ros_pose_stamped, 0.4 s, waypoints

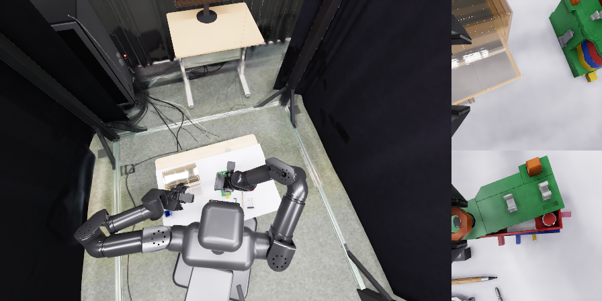R 284 -23 144, -1 0 -100, -4 -100 0, 35. L 230 231 130, 22 -34 -91, -97 4 -25, 70. Camera 66 -6 1294, 38 2 -92, 8 -100 2
right_pose: {position: {x: 0.2843, y: -0.0226, z: 0.1438}, orientation: {x: 1.000, y: -0.021, z: -0.004, w: 0.002}}
right_gripper: {position: 0.0352}
left_pose: {position: {x: 0.2296, y: 0.2307, z: 0.1299}, orientation: {x: 0.661, y: -0.721, z: 0.206, w: 0.035}}
left_gripper: {position: 0.0705}

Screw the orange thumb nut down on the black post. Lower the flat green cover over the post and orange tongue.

right_pose: {position: {x: 0.2828, y: -0.0200, z: 0.1440}, orientation: {x: 1.000, y: -0.014, z: -0.005, w: 0.003}}
right_gripper: {position: 0.0000}
left_pose: {position: {x: 0.2261, y: 0.2333, z: 0.1290}, orientation: {x: 0.666, y: -0.715, z: 0.209, w: 0.041}}
left_gripper: {position: 0.0707}
